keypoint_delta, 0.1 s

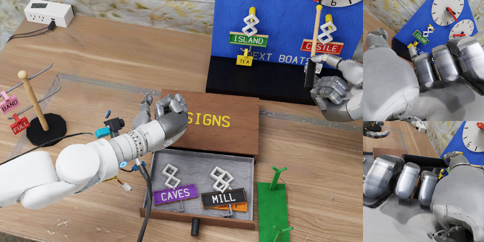R 267 614 614, -68 -13 72, 25 -97 6, 11, tips -38 -150 230, -39 -172 232, -15 -140 134, 6 -140 130, 26 -146 123. L -41 714 607, -5 0 100, 100 0 5, 50, tips -46 141 226, -46 203 228, -16 156 126, 5 157 121, 24 162 112. Camera 883, 0 80 60, 100 0 0

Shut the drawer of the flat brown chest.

R495493502503488501498510499t500501500i500500500r500500500 L500500500505500500496500500t500500500i500499500
